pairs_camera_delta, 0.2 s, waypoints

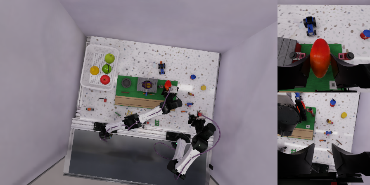R 385 157 1184, -1 -73 68, 100 -2 0, 52. L 234 -41 1356, 6 -90 43, 100 8 2, 57. Camera 1429, -1 -4 -100

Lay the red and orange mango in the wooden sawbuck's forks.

R: position x=+0 y=+0 z=-1 rotation rx=-0.5 ry=-0.1 rz=+0.0 grip=+1 | L: position x=+3 y=+1 z=+3 rotation rx=-1.0 ry=+0.8 rz=+1.3 grip=-5
